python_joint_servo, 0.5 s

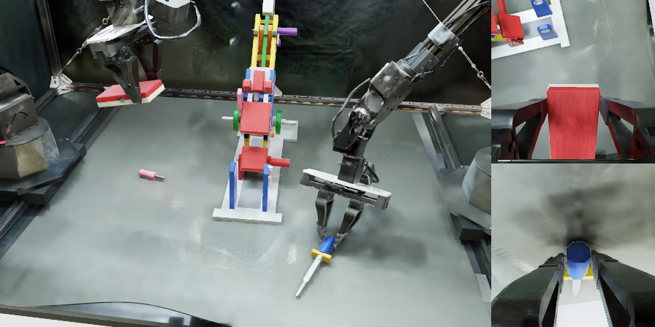R joints 6 8 46 47 31 79, -127 -154 18, -43 18 -89, -38 -92 0, 17. L joints -15 -18 18 2 75 -3, -65 165 255, -6 -26 -97, -97 22 0, 51. Camera -745 -87 587, 82 11 -56, 13 -99 0
right.servo_j([0.113, 0.131, 0.811, 0.828, 0.539, 1.378])
right.gripper.move(0.017)
left.servo_j([-0.261, -0.309, 0.317, 0.043, 1.304, -0.055])
left.gripper.move(0.051)

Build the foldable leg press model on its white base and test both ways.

right.servo_j([0.113, 0.090, 0.801, 0.770, 0.575, 1.447])
right.gripper.move(0.000)
left.gripper.move(0.011)
